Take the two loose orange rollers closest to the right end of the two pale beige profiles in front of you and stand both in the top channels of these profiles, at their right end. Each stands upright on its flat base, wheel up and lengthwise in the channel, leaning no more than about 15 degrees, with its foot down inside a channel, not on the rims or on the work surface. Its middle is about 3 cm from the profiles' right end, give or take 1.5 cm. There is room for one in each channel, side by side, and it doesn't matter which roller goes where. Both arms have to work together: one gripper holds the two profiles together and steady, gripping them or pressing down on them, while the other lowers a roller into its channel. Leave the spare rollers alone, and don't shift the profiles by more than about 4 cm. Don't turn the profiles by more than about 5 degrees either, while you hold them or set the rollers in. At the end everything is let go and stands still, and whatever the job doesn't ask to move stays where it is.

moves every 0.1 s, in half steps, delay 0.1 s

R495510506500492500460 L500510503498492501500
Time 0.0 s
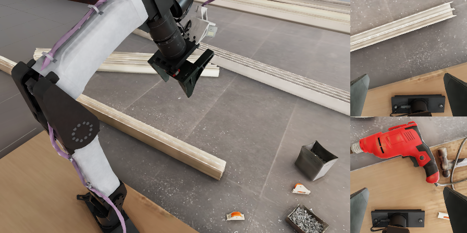C542 R595582268539586533564501423087 L505585372537588531564500423087

R489518515502482499460 L498522504497484502500
R480530527503468498475 L497538510496470505500
R468532538505456494495 L495544514496458505500
R459532542507448492500 L494548512496452505500
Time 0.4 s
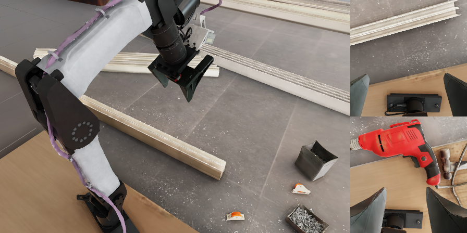C542 R594588270534588534570501428045 L505591373531590530571499429087

R459532545510444493500 L493546510498448504500
R460536547511444495500 L493544510498446504500
R460538547509444496500 L494544512497446502500
R458538548509442496500 L495544514498446501500
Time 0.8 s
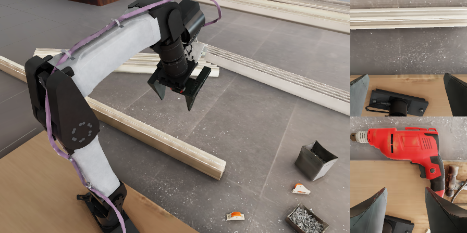C542 R589597277525587543585501448043 L503601374518593531586500448087

R460536547511442495500 L498550514497446502500
R460534547511442495500 L496554515494446502500
R457534546512442496500 L499556518494446502500
R458534548514442495500 L499560518494444502500
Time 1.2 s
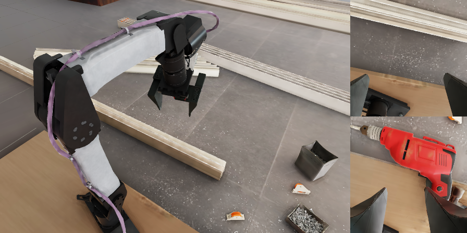C542 R584605284512586550596502473043 L503609375508595531596501472087

R458536548514442495500 L499560518494444502500
R458536548513442498500 L496558518493444500500
R458536548512442499500 L495558521493442500500
R462540550512442499500 L494558522492442499500
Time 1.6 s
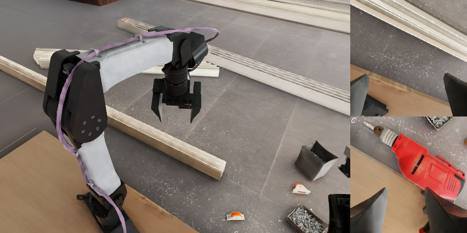C542 R578613291498584554600502500043 L503619376499597526600502497087

R462548550511442502500 L494558522492444499500
R461548548511442502500 L494554519493444498500
R460548550511442502500 L497550520493444498500
R460546550511442502500 L499542518492444496500
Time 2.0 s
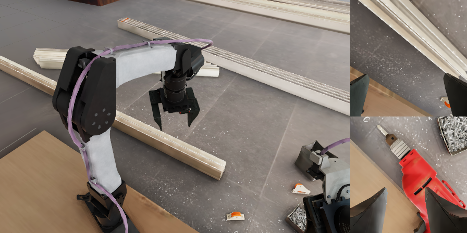C542 R573621298483583553596503527043 L502628378493598519597503523087

R460546550512442503500 L499540518494444495500
R460548550511442505500 L500536517492444493500
R458548548511442505500 L502532516491444492500
R460544550512442503500 L502532516491444492500
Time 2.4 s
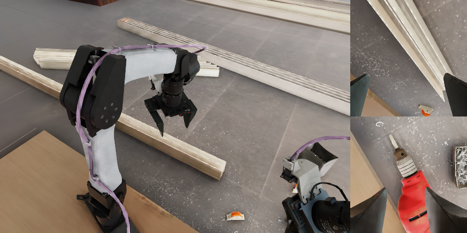C542 R567630305467582547585505553043 L501634380489599512588504548087

R464538552515444504500 L502532516493446490500
R466532555517444503500 L503530515493448490500
R468524561517444503500 L503528515493450490500
R468516561518444504500 L504524512493456490500
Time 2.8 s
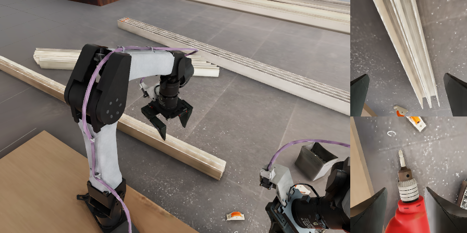C542 R561640310453580536567507574043 L501639383490599505572503569087

R468514561518444504500 L504522512496460491500
R467516559518444504500 L504516509497470492500
R468514558518446504500 L503514508498478494500
R477506547515460504500 L503510508498484497500
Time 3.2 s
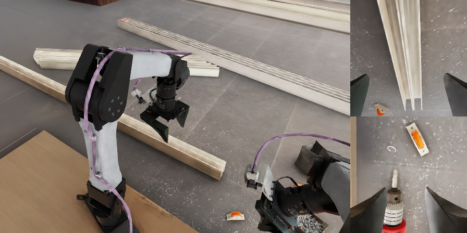C542 R555645317442578522544507590043 L501641384493600502559503581087

R482504543515466504500 L502508506498490497500
R484502542514470505500 L502506506499494498500
R481504541514470505500 L502504506
R483502535511476505500 L502504506
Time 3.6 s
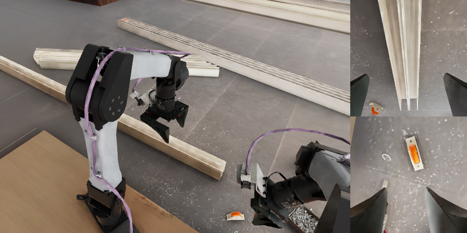C542 R552648321438577513527505596043 L501642384494600501556503583087

R485498531511480505500 L502504506
R487498529511482505500 L501504504
R486500528510482503500 L502500506
R485502526508484504500
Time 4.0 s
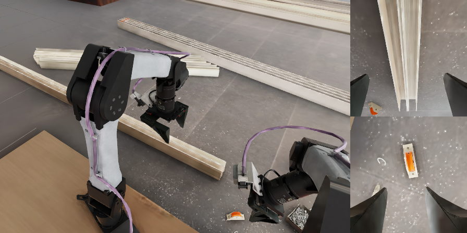C542 R550649323436576508518504598043 L501643384494600500555503583087

R486500525508486504500
R489500525507486502500
R491498522505490504500
R493498520505494504500
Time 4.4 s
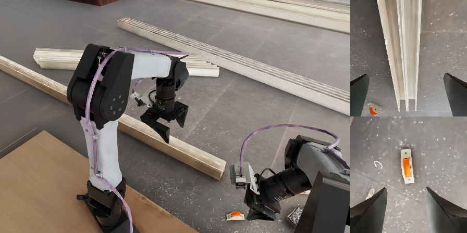C542 R549650325435576505511503599043 L501643384494600500555503584087

R495496516507496502500
R495494516506498501500
R493494515
R493494515
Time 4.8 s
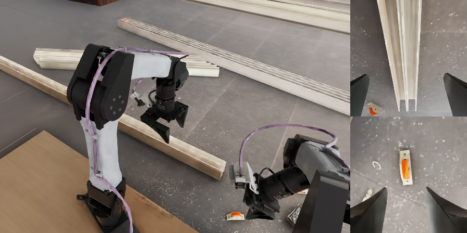C542 R548651325435575504510503600043 L501643384494600500555503584087

R495494514
R498496511
R498498507
hold
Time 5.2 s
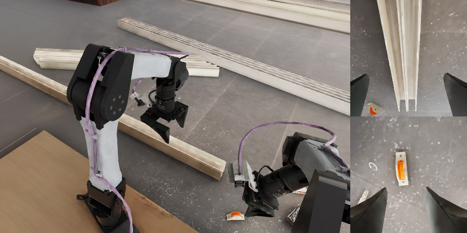C542 R548650327435576505509501600043 L501643384494600500555503584087

hold
hold
hold
hold
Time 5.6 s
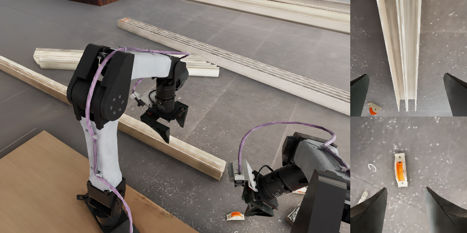C542 R547650327434575505509501600043 L501643384494600500555503584087

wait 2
R488504491 L496526495498500497500
R479506485 L494544492495500494500
R476506478 L487550479491500494500
R480504480 L484556467484502499500
R486502488 L487552469487504499500
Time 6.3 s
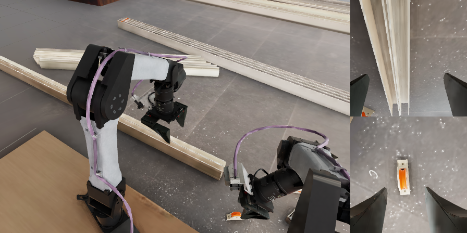C542 R545653326434575503507502600043 L502646387499600503553499585087

R488502491 L491548472490504500500
R487500489 L489544468490504503500
R489498488 L489538471490504503500
R492496489 L490532473490504503500
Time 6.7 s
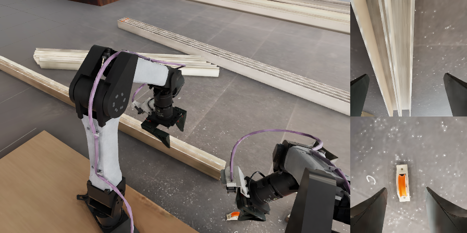C542 R543655326434575504507501600043 L502652387500600501553499585087

R493496488 L488532474492504503500
R495498489 L488532474492502503500
R493500488 L487534472491502504500
R492500489 L487532472491502504500
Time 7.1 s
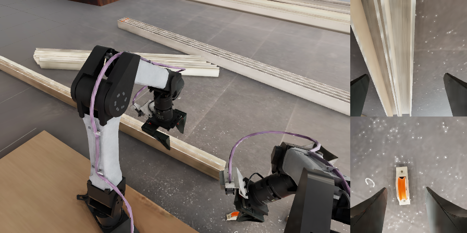C542 R543657326434575504508501600043 L502654387501600501553499585087

R493498488 L488528474492502503500
R493496488 L488522474492502503500
R495494486 L488518474492502503500
R496494488 L488516474491502504500
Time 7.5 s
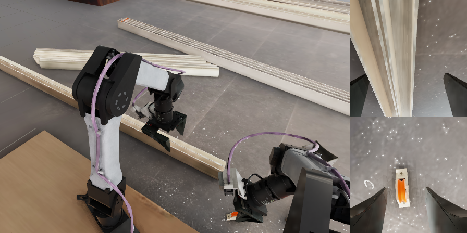C542 R543657326434575505508501600043 L502656387500600501553499585087

R496494488 L488516474491502504500
R496492488 L488516474492502503500
R498492491 L491512477492502503500
R500488497 L495506486
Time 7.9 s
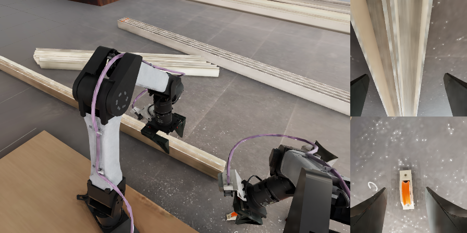C542 R542658325434575503508503600043 L501658385499600499553501585087

R501488502 L498502494
R501490502 L499502496
R500496500 L499502496
hold
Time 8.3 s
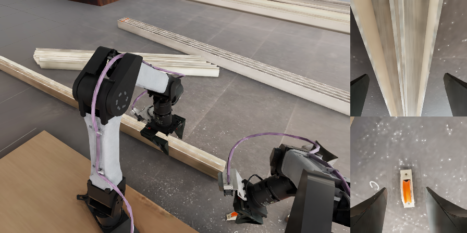C542 R542657325434575505509502600043 L501658384499600498554502584087

hold
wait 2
R500500500500500500460 L500500500500500500460
R500500500500500500460 L500500500500500500460
R500500500500500500477 L500500500500500500460
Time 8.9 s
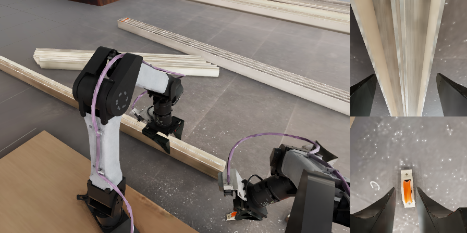C542 R542657325434575505509502600018 L501658384499600498554502584059

R500500500500500500487 L500500500500500500460
R500500500500500500487 L500500500500500500460
R500500500500500500487 L500500500500502500460
L500500500500502500460
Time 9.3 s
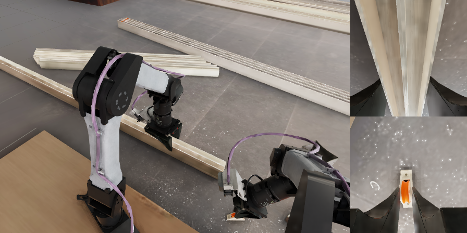C542 R542657325434575505509502600013 L501658384499600498554503584041

R500478503 L500504500
R500454507501502502490 L500508500
R499428523504506499490 L499506498
R501408542512510496490 L499506498
R500400547512510496490 L499506498
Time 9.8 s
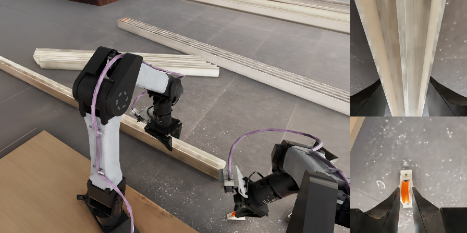C542 R542651325434575505510503599013 L501658384499600498554503584041

R495414558511518495490 L499506498
R492430573511524492490 L499506498
R491446572508526494490 L499506498
R491462579507530492490 L499506498
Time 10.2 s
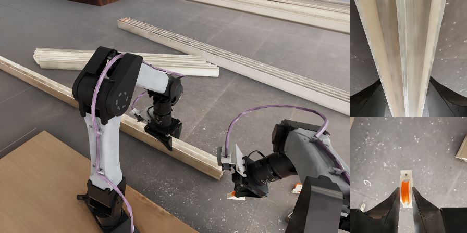C542 R540639333437576514518497598013 L501658384499600498554503584041

R494476586508536491490 L499506498
R494488579506534491490 L499506498
R493498575500538490490 L499506498
R498502581500540490490 L499506498
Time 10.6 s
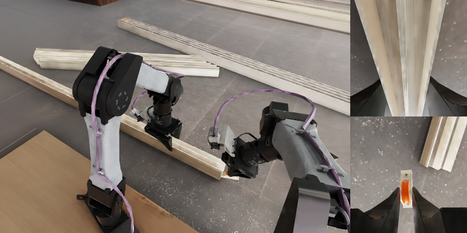C542 R538634347443577529531487594013 L501658384499600498554503584041

R501508576498538491490 L499506498
R502524570496536491490 L499506498
R505534564493534490490 L499506498
R505534558493530490490 L499506498
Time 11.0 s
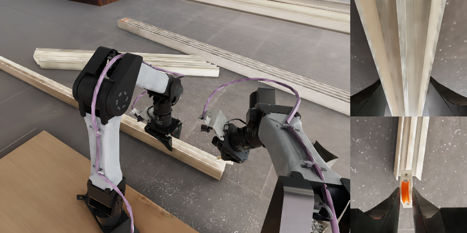C542 R536632359452577541544481588013 L501658384499600498554503584041

R510542540494522492490 L499506498
R513546528495516494490 L499506498
R515550517495512494490 L499506498
R510554507492508496490 L499506498
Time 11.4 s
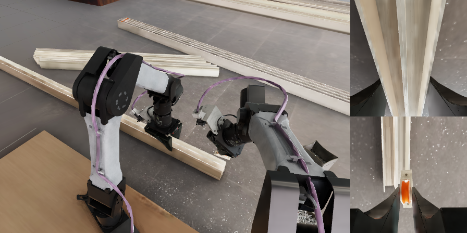C542 R536634365458578546552479583013 L501658384499600498554503584041

R507560500490506497490 L499506498
R506560498490504497490 L499506498
R506560498490502497490 L499506498
R506558498490502497490 L499506498
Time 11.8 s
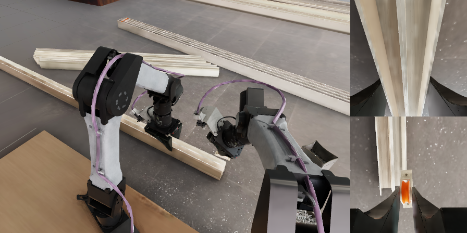C542 R537637365459578548553478582013 L501658384499600498554503584041

R506560498490502497490 L499506498
R506558498489502495490 L499506498
R506552498489502495490 L499506498
R506546498490502497490 L499506498
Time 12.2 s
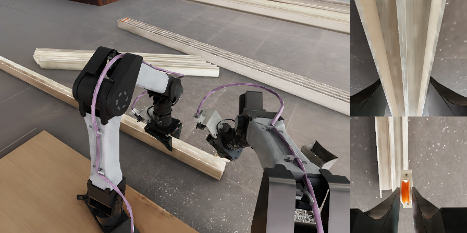C542 R537639365459578547553478582013 L501658384499600498554503584041

R506542498490502497490 L499506498
R506542498490502497490 L499506498
R506536498493502498490 L499506498
R506518501 L499506498
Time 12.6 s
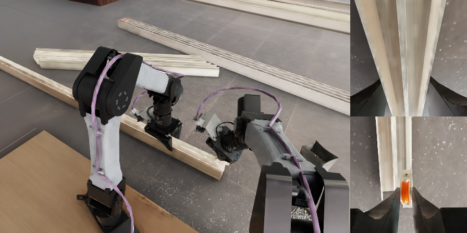C542 R537642365460579546554480582013 L501658384499600498554503584041

R504518499 L499506498
R504516499 L499506498
R504516499 L499506498
R502516496 L499506498
R500514493 L499506498
R497514490 L499506498
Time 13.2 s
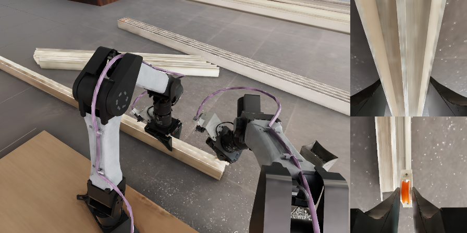C542 R537642365460579546554480582013 L501658384499600498554503584041

R495514486 L499506498
R493514483 L499506498
R490514480493502498490 L499506498
R490518483490500500490 L499506498
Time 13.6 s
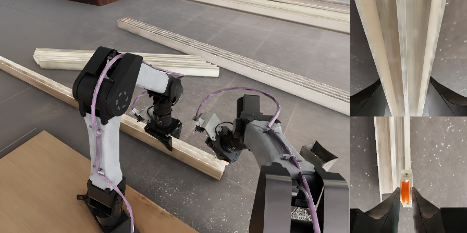C542 R536642366460579547554479581013 L501658384499600498554503584041

R491520484488500501490 L499506498
R493522490486500505490 L499506498
R494524495486500508490 L499506498
R494528499483500515490 L499506498
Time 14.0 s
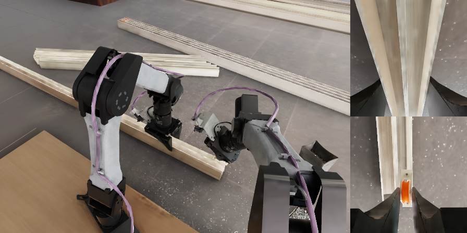C542 R536643365460580545554480582013 L501658384499600498554503584041

R494532502484498522490 L499506498
R496532501485500521490 L499506498
R496532501485500523490 L499506498
R497538502485498526490 L499506498
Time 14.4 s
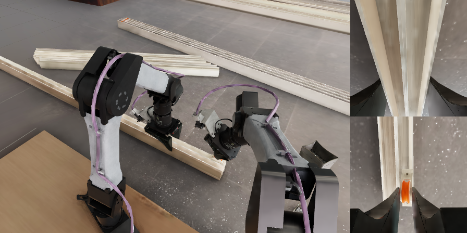C542 R535643367455579541555488583013 L501658384499600498554502584041

R497538502486498525490 L499506498
R497540502488498521490 L499506498
R499542498491498512490 L499506498
R499542496492496506490 L499506498
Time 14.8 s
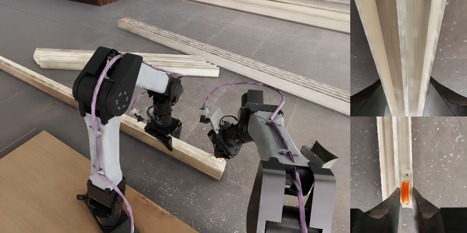C542 R534643368447575539556497583013 L501658384499600498554502584041

R501544492491498504490 L499506498
R502544493491498504490 L499506498
R503544490491498504490 L499506498
R503544490491498502490 L499506498
